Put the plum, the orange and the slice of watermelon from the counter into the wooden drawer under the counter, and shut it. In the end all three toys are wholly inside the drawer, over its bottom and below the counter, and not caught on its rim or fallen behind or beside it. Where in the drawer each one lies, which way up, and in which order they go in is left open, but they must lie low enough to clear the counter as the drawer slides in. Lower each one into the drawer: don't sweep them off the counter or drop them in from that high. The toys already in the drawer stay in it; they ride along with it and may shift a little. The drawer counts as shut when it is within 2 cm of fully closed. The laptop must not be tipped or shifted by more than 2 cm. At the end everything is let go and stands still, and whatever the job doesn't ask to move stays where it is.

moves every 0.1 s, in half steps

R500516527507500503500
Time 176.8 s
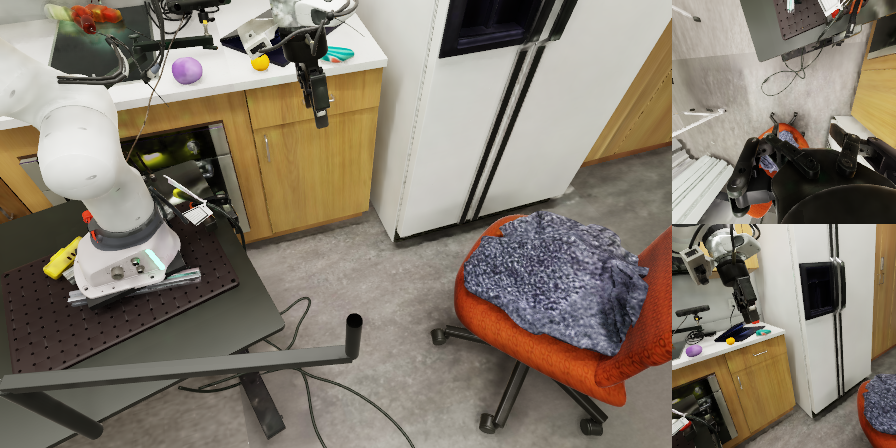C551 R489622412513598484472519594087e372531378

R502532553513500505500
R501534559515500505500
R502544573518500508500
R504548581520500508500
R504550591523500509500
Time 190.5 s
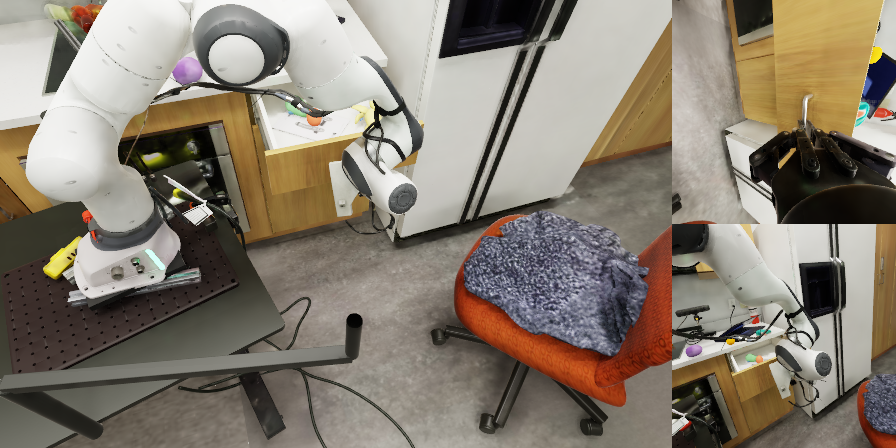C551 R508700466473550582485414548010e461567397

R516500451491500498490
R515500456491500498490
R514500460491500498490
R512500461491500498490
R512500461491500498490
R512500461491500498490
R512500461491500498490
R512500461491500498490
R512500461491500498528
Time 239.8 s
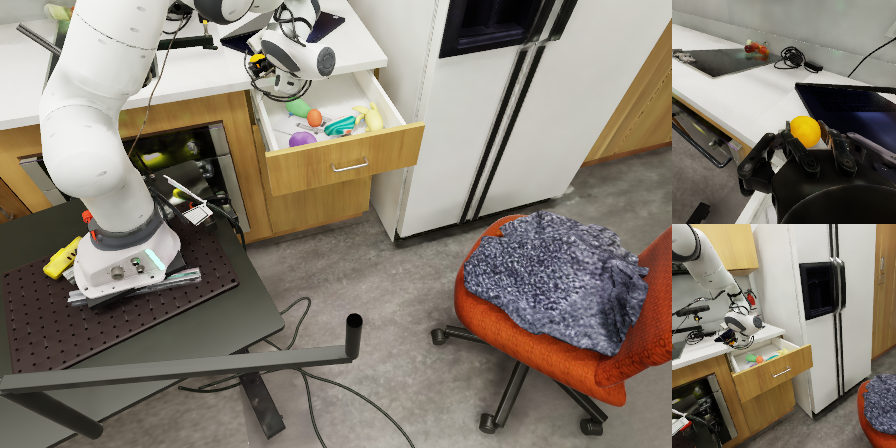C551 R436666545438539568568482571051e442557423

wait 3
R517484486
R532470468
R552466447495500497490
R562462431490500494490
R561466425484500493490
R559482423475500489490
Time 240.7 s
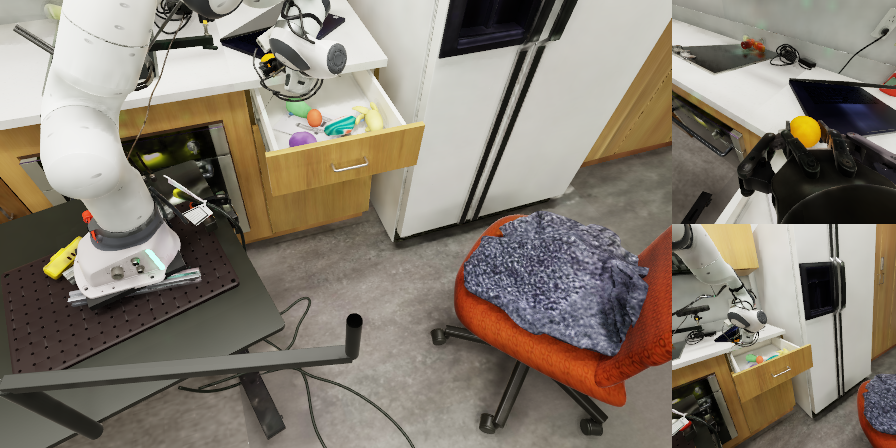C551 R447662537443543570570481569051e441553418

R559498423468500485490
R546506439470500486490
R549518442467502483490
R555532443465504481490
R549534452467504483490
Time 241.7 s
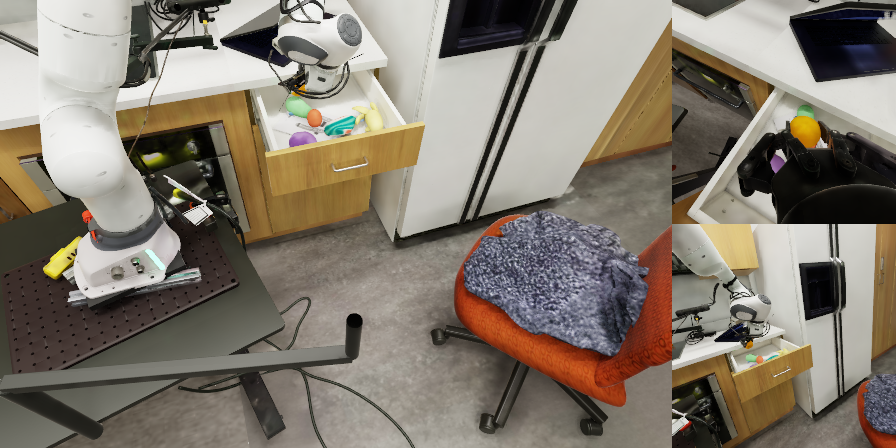C551 R468672518460575553571488570051e435547416

R557544454467506483490
R559544454467506481490
R563548453467506479490
R558546458467506481490
R562548456467506481490
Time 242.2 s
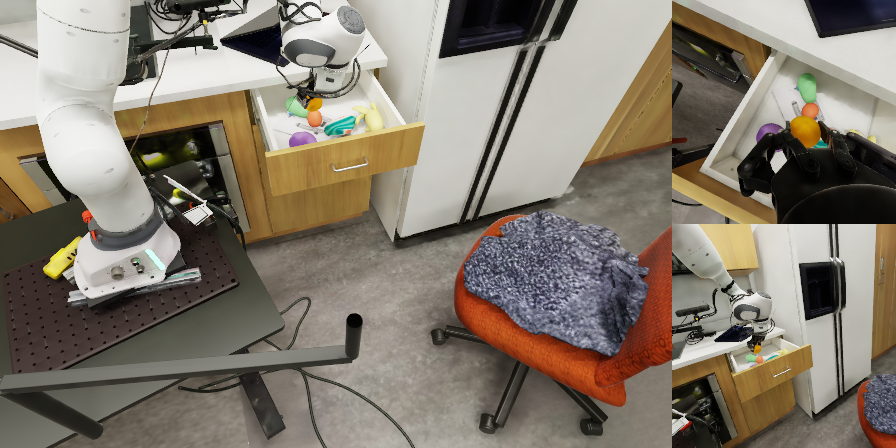C551 R479678508472588539572492569051e434547418

R566552455465508479490
R563552461469508480490
R562562464469508480490
R562574466469506482490
R561578468471506482490
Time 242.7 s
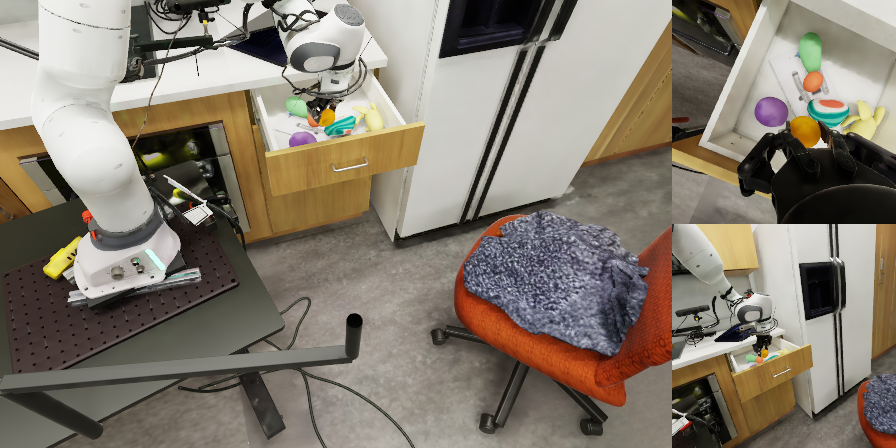C551 R489686499484596525575495566051e433549421

R551586480477504487490
R540586495484502491490
R532582505489500494490
R530574508490500494490
R528564508490500494490
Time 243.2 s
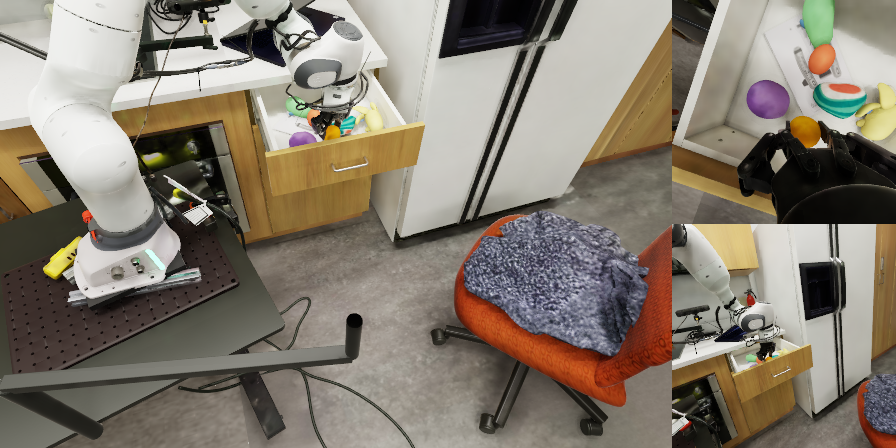C551 R492697496489598519576496565051e437554426

R525554509491500496490
R521544512493500495490
R519540512493500497490
R519538510493500497490
R519540510493500497490
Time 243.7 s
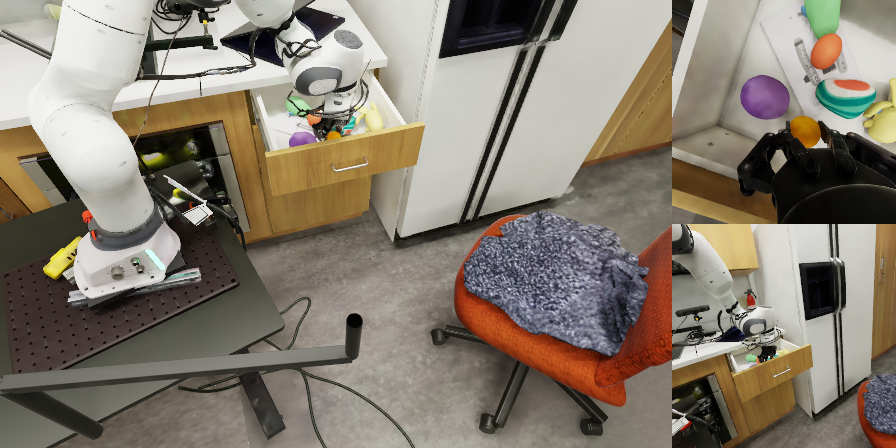C551 R493702495489598518576497565051e439557428

R519540510495500497490
R519536510495500497490
R517532511495500497490
R515526513
R515522513
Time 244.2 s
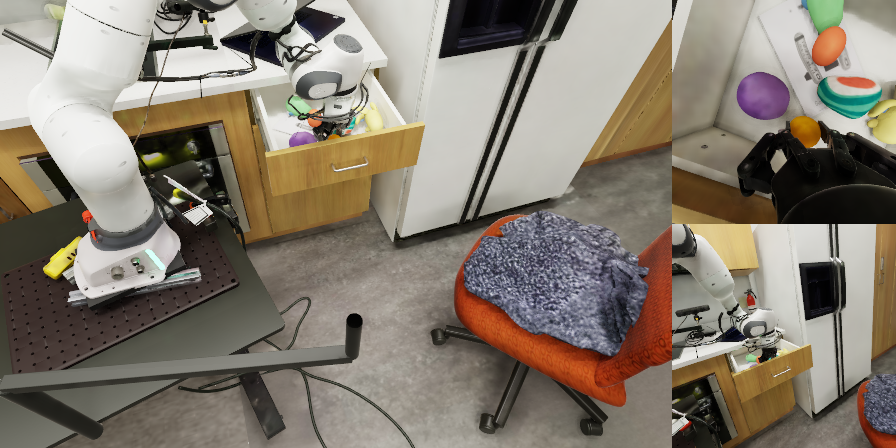C551 R493704495489598518576496565051e440559429

R515520513
R515520513
R512520510
R510516506
R506510501
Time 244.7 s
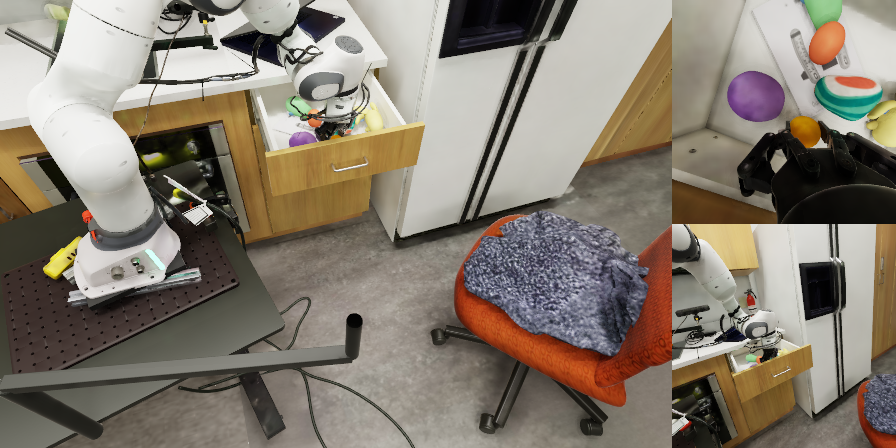C551 R495707497490598516576496565051e441561430

R504502499
R500496498
R497494497
R495494495
R495494495
R495494495
R495494495
R495494495
R495494495
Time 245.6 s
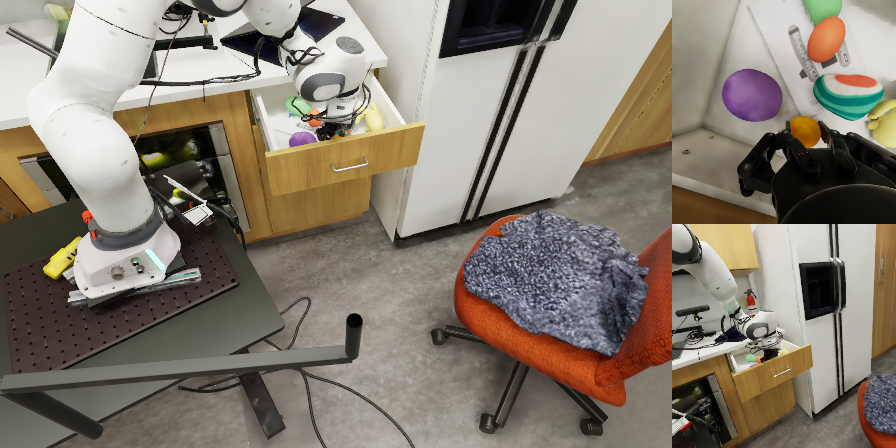C551 R496708497491598516576497565051e441562431

R495494497
R495494497
R497494497
R497496497
R497498497
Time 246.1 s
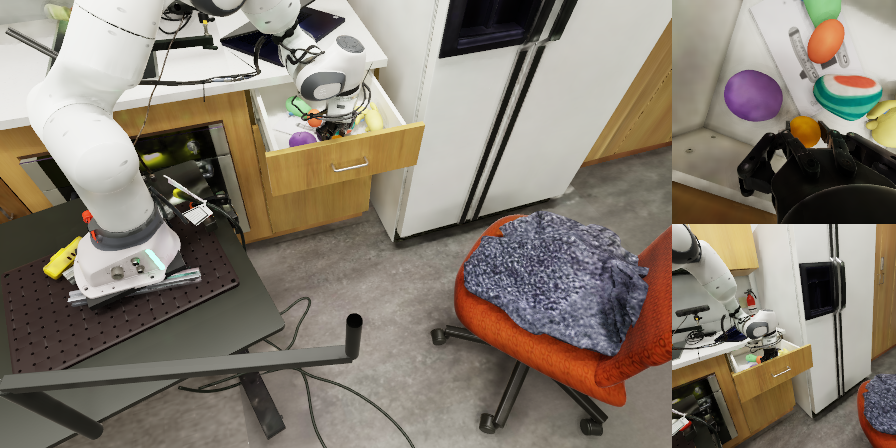C551 R495707497490598516576497565051e441562431

R497500497
R497500497
hold
hold
hold
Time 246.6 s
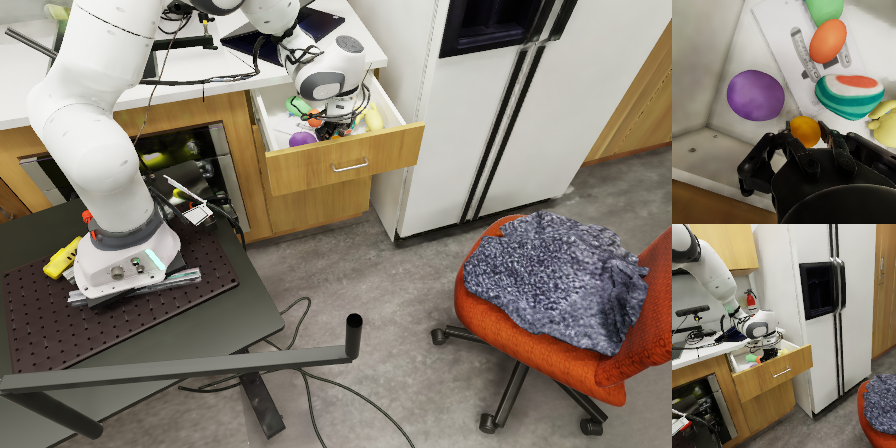C551 R495707497490598516576497565051e440561431

hold
hold
R502500500500500500522
R502500500500500500522
R502500500500500500522
R500500500500500500515
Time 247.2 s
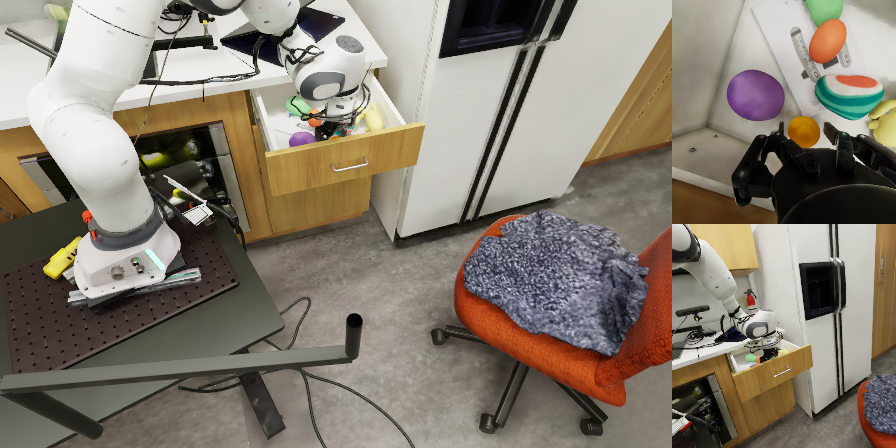C551 R495707497490598516576497565072e440561430

R500500500
R500502502
R500502502
R500502502
R500502502
R500502502
R500502502
R500502502
R503478497
R505454493
R508418490498502500500
R505388487498504500500
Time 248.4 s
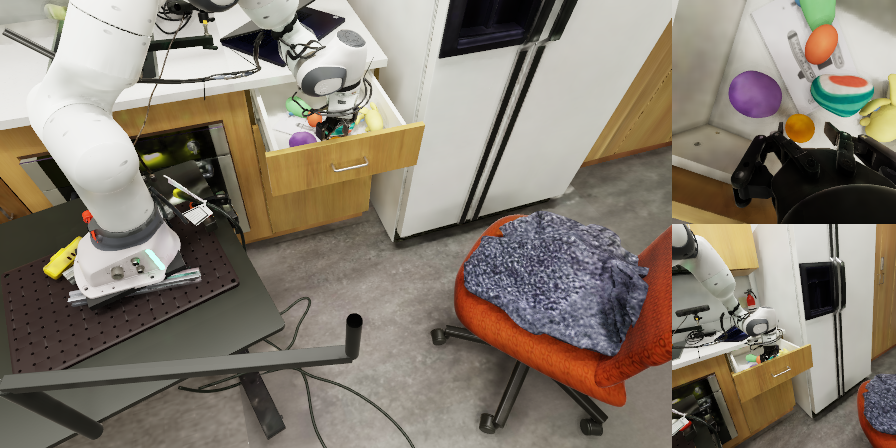C551 R497702497491598516576497565073e439558429

R502366483495518503460
R497354484491530506460
R504368452493534508460
R514386425499532506460
R521426403505524505461
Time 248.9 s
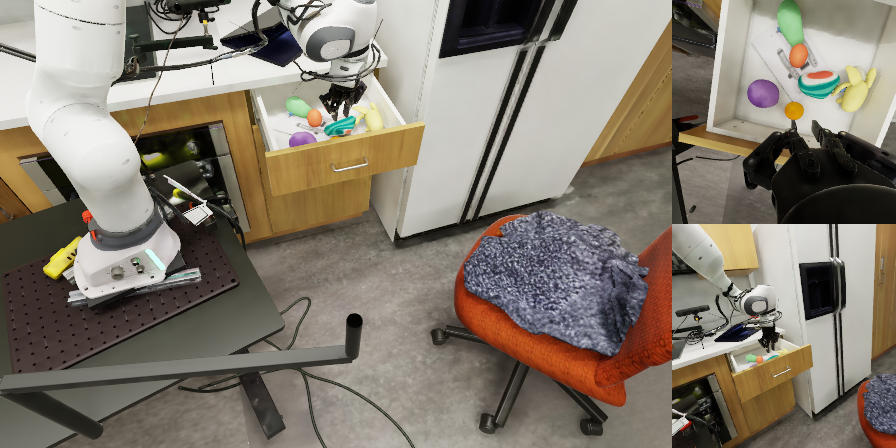C551 R500678491491599514586500551025e431547420

R524456394508520507468
R521474401511516506482
R519492410516510507500
R521500418517508504500
R523506419517506504500
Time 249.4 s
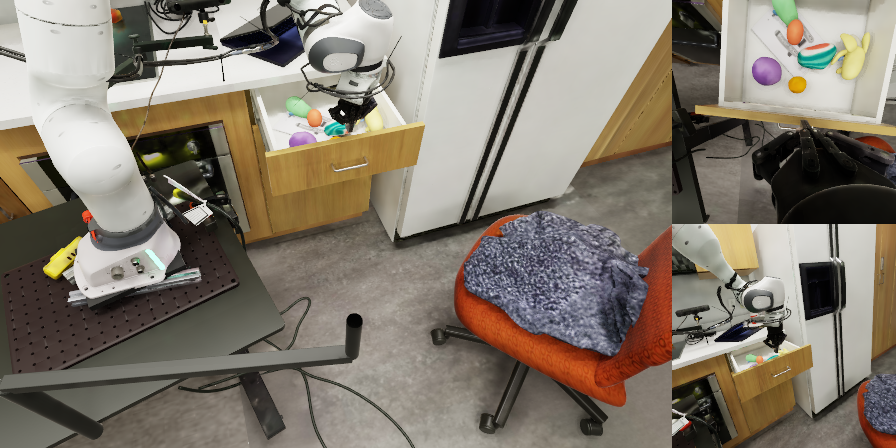C551 R506674471489597520591502541001e430542411

R527522426519508502500
R526538433519508502500
R527550439518506500500
R528568453516506500500
R529586467516506500500
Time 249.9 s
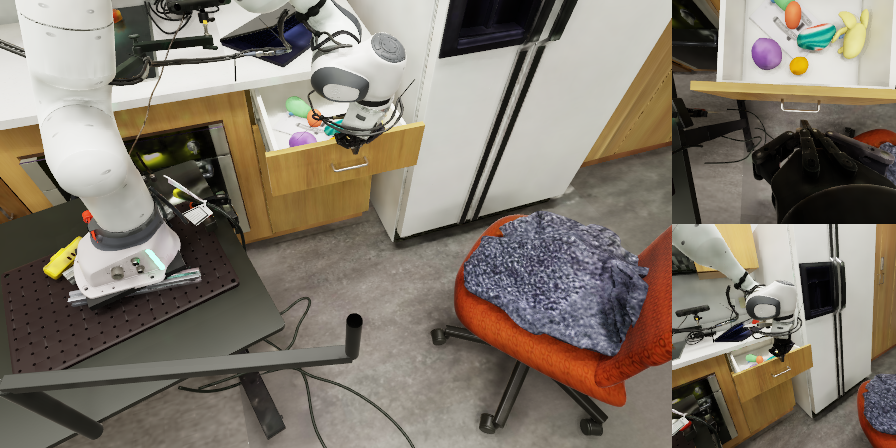C551 R509680456488595529593502536001e433542407

R530598479515506501500
R525610494515506501500
R526614507515506503500
R527592519513504501500
R529582528510502500500
